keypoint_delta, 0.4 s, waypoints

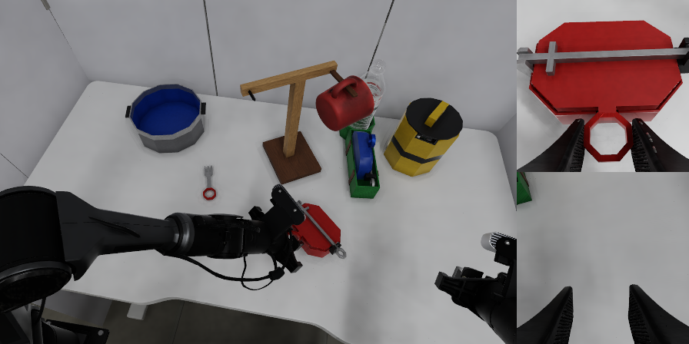R 331 516 129, 23 79 56, 93 -1 -37, 36. L 69 644 244, 55 79 27, 53 -8 -84, 31. Camera 716, 0 85 53, 100 0 0

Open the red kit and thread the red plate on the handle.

R453540510455521461453519499 L443525462497492522531488470
